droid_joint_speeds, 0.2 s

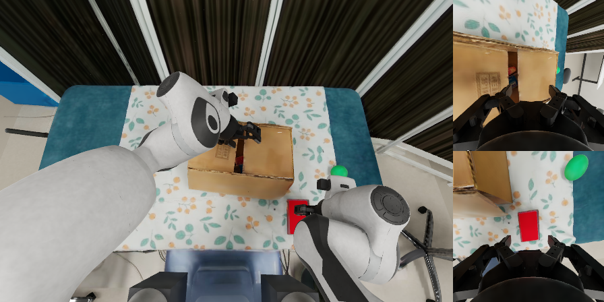R joints -11 -28 7 -172 10 146 -50, 311 -278 137, 4 4 -100, -14 -99 -4, 85. L joints -11 11 -11 -122 -46 134 -31, 522 -60 216, -3 -57 -82, -5 -82 57, 85. Camera 240 -1 850, 37 0 -93, 2 -100 1

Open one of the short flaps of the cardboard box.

[0.03, 0.59, 0.05, -0.03, -0.07, 0.60, -0.02, 0.00, 0.00, 0.01, 0.00, 0.01, 0.00, 0.00, 0.00, 0.00]
